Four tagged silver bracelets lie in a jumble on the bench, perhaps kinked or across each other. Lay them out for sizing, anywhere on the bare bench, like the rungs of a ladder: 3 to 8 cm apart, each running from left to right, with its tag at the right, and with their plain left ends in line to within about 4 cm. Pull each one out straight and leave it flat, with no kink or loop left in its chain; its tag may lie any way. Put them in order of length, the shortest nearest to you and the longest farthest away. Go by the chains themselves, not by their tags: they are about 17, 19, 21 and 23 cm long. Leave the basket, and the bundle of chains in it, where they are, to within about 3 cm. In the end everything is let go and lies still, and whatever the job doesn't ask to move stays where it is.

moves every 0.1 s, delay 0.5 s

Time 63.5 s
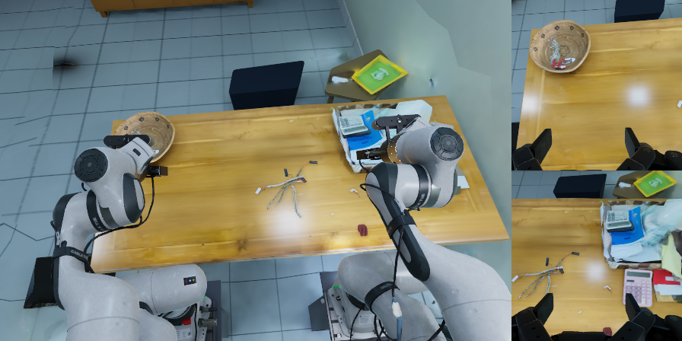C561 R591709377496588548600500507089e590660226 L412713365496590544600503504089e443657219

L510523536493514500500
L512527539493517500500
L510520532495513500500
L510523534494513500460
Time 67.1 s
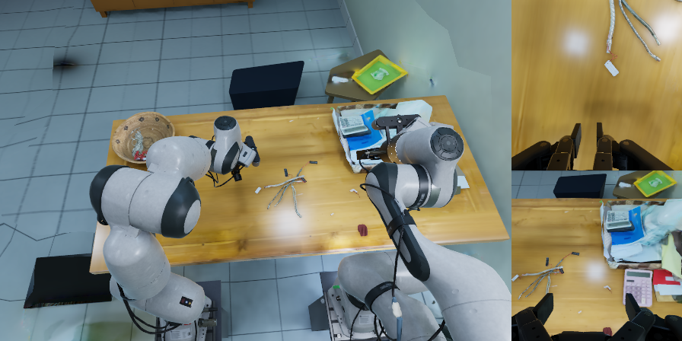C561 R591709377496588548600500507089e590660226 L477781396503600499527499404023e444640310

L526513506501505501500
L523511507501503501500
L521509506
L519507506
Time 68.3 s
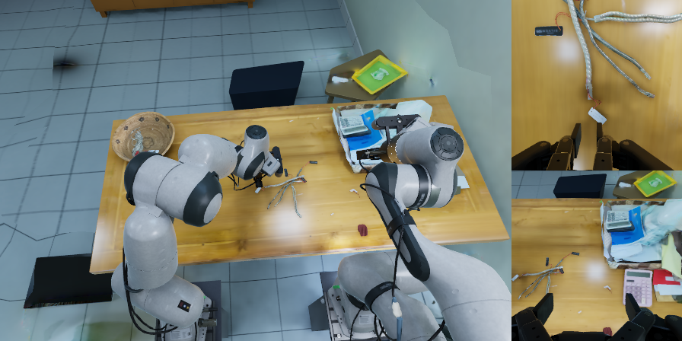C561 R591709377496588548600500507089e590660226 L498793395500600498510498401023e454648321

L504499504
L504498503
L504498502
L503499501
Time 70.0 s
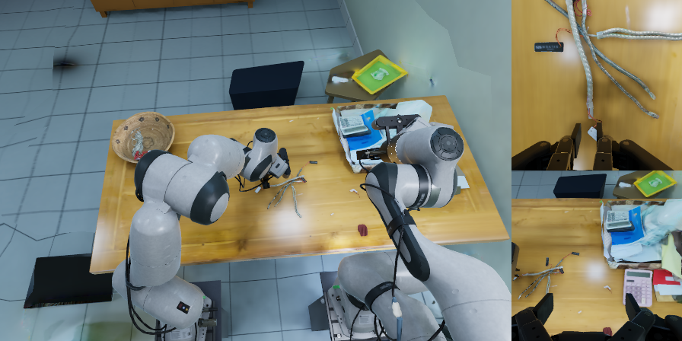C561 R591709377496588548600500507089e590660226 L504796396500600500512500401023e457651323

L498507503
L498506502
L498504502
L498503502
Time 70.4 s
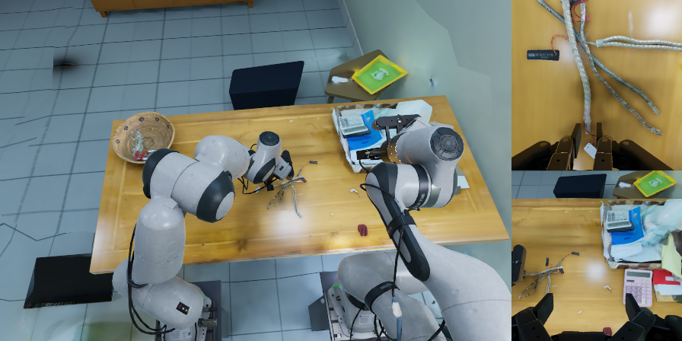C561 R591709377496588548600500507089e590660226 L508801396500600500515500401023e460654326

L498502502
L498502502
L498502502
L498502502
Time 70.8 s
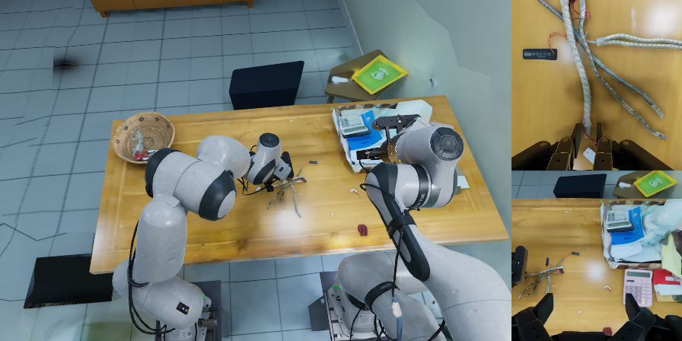C561 R591709377496588548600500507089e590660226 L508804396500600500515500401023e460655327

L498501502
L498501502
L498500502
L498500502
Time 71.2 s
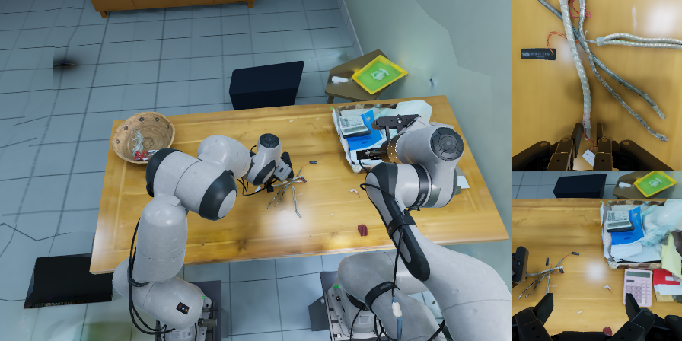C561 R591709377496588548600500507089e590660226 L508804396500600500515500401023e461656327

L498500502
hold
hold
hold
hold
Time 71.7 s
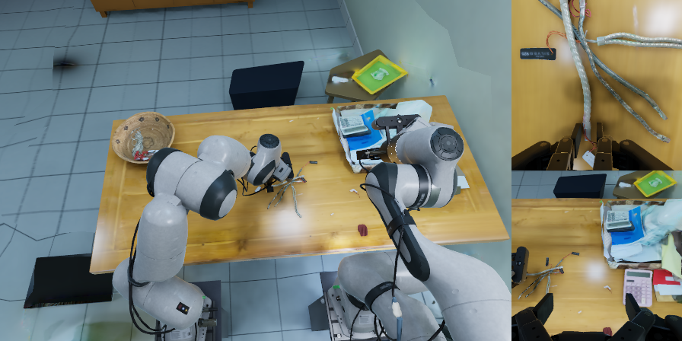C561 R591709377496588548600500507089e590660226 L508805396500600500515500401023e461656328

L500501499
L500502500
L500502500
hold
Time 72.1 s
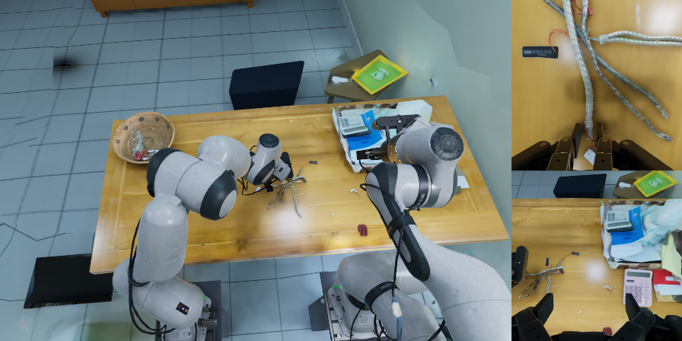C561 R591709377496588548600500507089e590660226 L507805397500600500515500401023e461656328

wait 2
L500502500
L500504500
L500504500
L500504500
L500504500
L500504500
L500504499
L499504499
L499504499
L499504499
L499504499
L499504499
L499504499
L499504499
L499504499
L499504499499500500476
L499504499499500500476
L499504499499500500480
L499504499499500500490
L499504499499500500493
L499504499499500500493
L499504499499500500493
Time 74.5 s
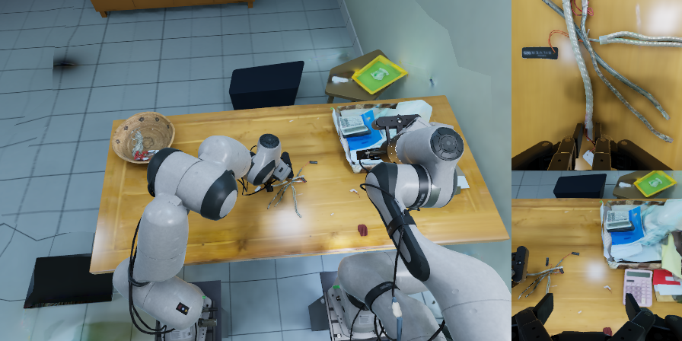C561 R591709377496588548600500507089e590660226 L508805397500600500515500401015e461656328

L499504499
L499504499
L499504499
L499504499
L499489499499500501493
L500474499499499503493
L501455499498498508493
L502436499497496512493
L506418498497493516493
L505430497498494512493
L505427496498492513493
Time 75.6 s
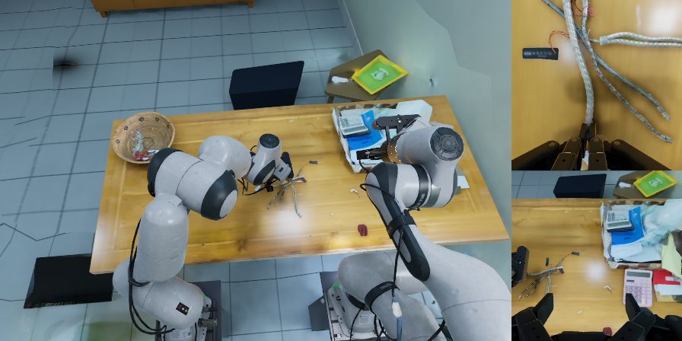C561 R591709377496588548600500507089e590660226 L508805397500600500515500401008e461656327

L506429496497487512493
L508425497496483512493
L515421498496479509493
L518420498497476507493
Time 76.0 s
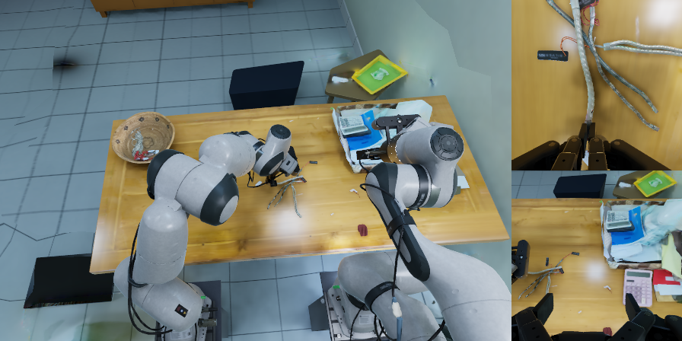C561 R591709377496588548600500507089e590660226 L509793398489599497519500402008e462654324

L521421497497473504493
L523422495496472503493
L518443494496480501493
L513463494496488500493
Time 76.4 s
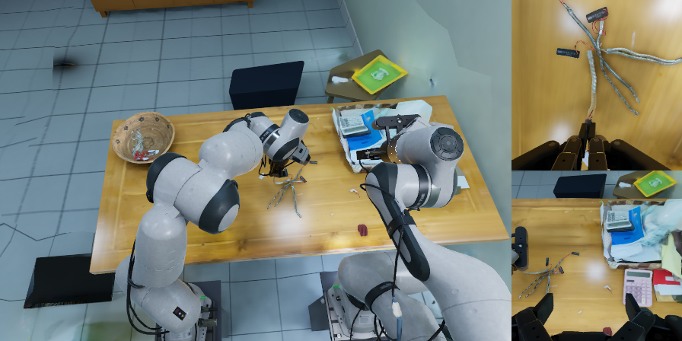C561 R591709377496588548600500507089e590660226 L512776398478597493531500405008e463651319

L508482493496495499493
L505491492496497499493
L503491491496499498493
L503488491496499498493
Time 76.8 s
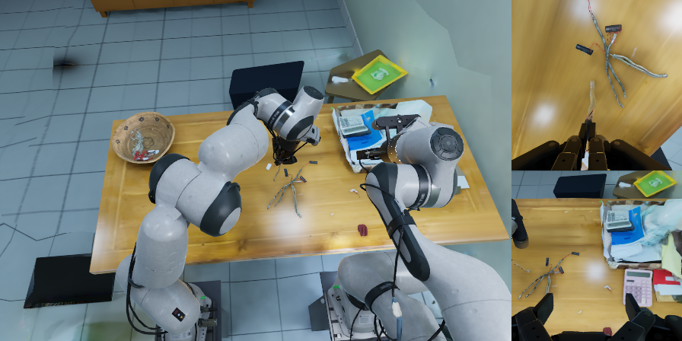C561 R591709377496588548600500507089e590660226 L517756399475596487554503416008e465651319

L502487493497500498493
L501489495
L499493496
L498496497
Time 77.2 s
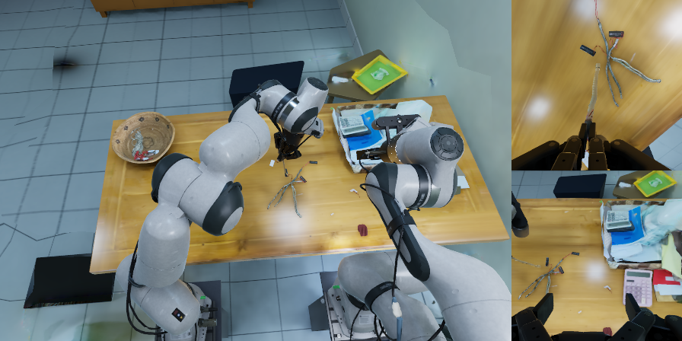C561 R591709377496588548600500507089e590660226 L519752399475596485560503420008e466652319

L498498497
L497499498
L498501498
L498501498
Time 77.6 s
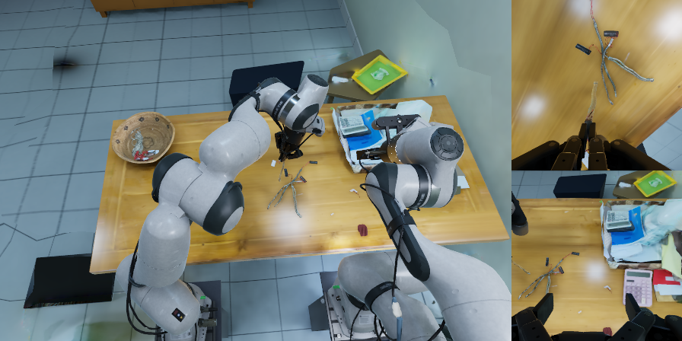C561 R591709377496588548600500507089e590660226 L521750398476595482561501421008e466652320

L498502498
L498501498
hold
hold
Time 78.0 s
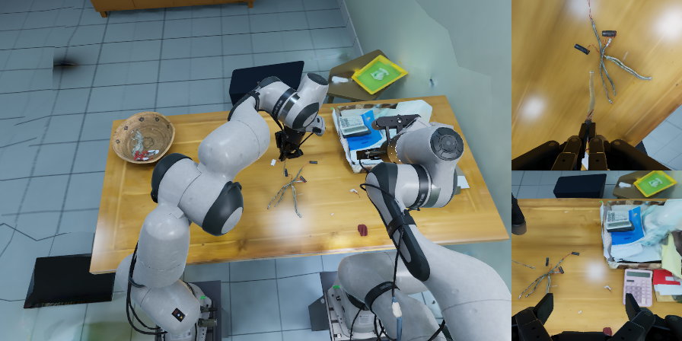C561 R591709377496588548600500507089e590660226 L521749398476596482560500420008e466652319

hold
hold
L501501502
L501502502
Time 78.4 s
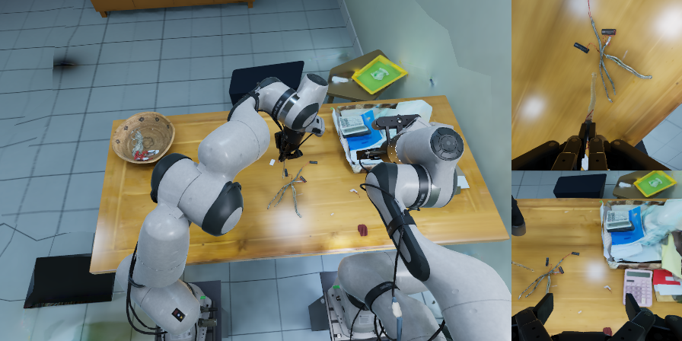C561 R591709377496588548600500507089e590660226 L520749397476595482560500420008e465652319

L501502502
L501501502
hold
hold
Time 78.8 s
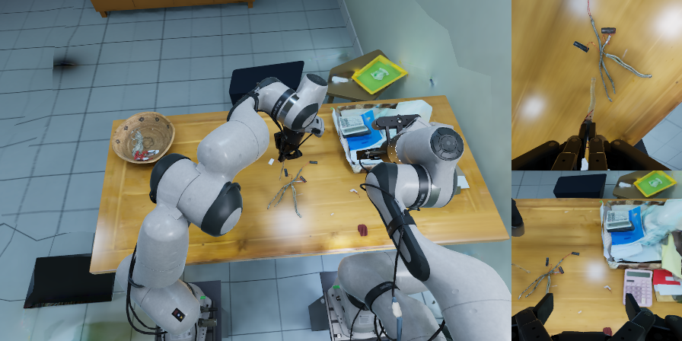C561 R591709377496588548600500507089e590660226 L520749397476595482560500420008e465651319

hold
hold
hold
hold
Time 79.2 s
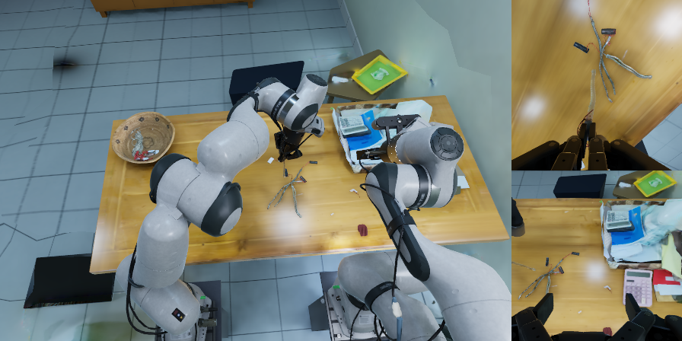C561 R591709377496588548600500507089e590660226 L520749397476595482560500420008e465651319

hold
hold
hold
hold
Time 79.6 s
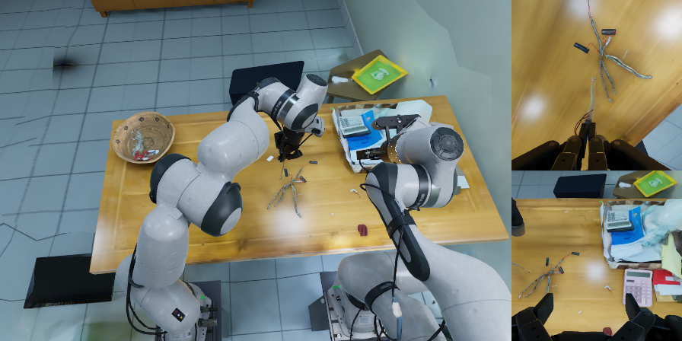C561 R591709377496588548600500507089e590660226 L520749397477596482560500420008e465651319

hold
hold
hold
hold
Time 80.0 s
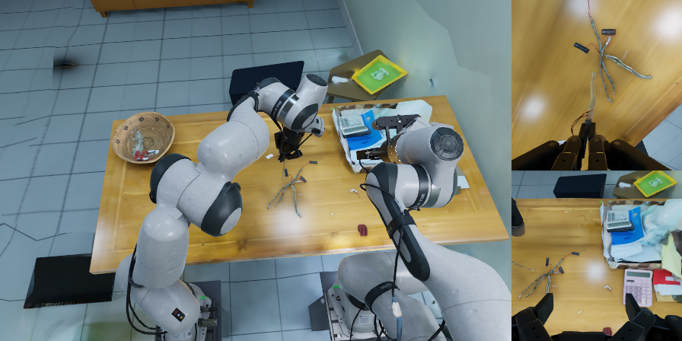C561 R591709377496588548600500507089e590660226 L520749397477596482560500420008e465651319

L485500499500494500493
L471500497500489500493
L457500495500485500493
L462499492500487499493
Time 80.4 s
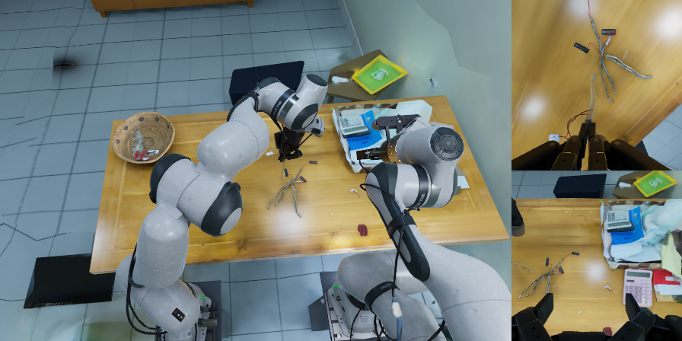C561 R591709377496588548600500507089e590660226 L520749397477596482560500420008e465651319

L461498488500485499493
L460497485500484499493
L456498483500482499493
L465498485500486499493
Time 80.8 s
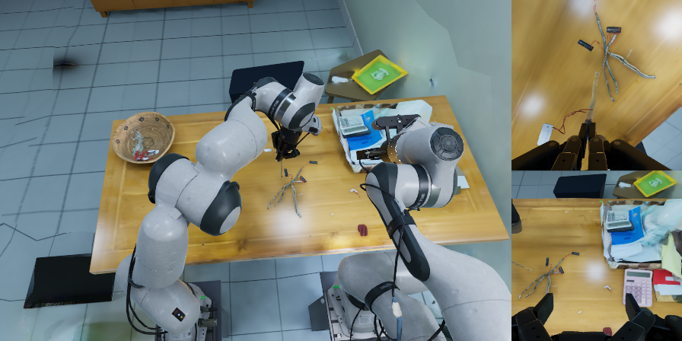C561 R591709377496588548600500507089e590660226 L516749398477595481564500423008e464651319

L463498485500485499493
L462498484501484499493
L458499484501483499493
L466499486501486499493
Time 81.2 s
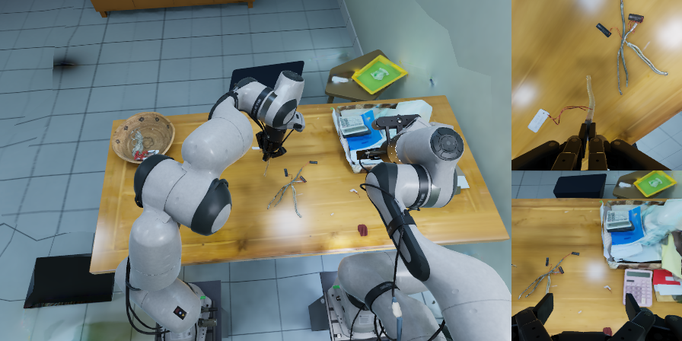C561 R591709377496588548600500507089e590660226 L504750398479595478574500432008e458647317

L464498486500485499493
L463498486501484499493
L459498486501482499493
L468498487501486499493
